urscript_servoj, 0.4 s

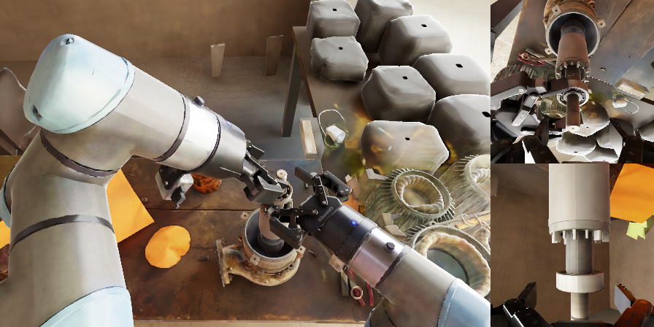R joints 76 -134 156 -186 -35 -13, 316 -18 389, 72 68 -15, -69 73 0, 87. L joints 27 -123 114 -122 -90 0, 305 5 447, 30 -57 -77, 88 47 0, 70. Camera 42 38 815, 60 1 -80, 2 -100 0
servoj([1.3260, -2.3466, 2.7160, -3.2389, -0.6048, -0.2190]) # right
rq_move(1) # right
servoj([0.4629, -2.1415, 1.9902, -2.1244, -1.5666, -0.0056]) # left
rq_move(52) # left

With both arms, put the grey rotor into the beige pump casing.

servoj([1.3323, -2.3757, 2.6658, -3.1634, -0.6113, -0.2154]) # right
rq_move(0) # right
servoj([0.4609, -2.1572, 1.9404, -2.0579, -1.5625, -0.0103]) # left
rq_move(27) # left
